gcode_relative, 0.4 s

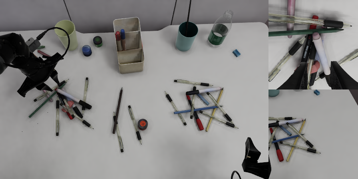R 113 -327 245, 80 -14 -58, -17 -99 0, 100. L 361 251 92, -4 -19 -98, 71 -69 11, 25. Camera 18 0 838, 39 -2 -92, -4 -100 0

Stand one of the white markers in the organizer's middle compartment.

T2 G91 G1 X4.3 Y-0.4 Z-8.3 A-1.3 B2.4 C10.5 S24.0
